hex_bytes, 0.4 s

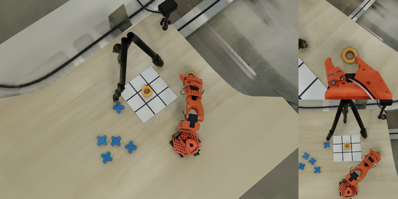R 168 1119 402, 10 77 63, 99 1 -16, 50. Camera 1166, 0 96 26, 100 0 0

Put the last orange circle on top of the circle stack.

7C885787A7CB7E98458D3
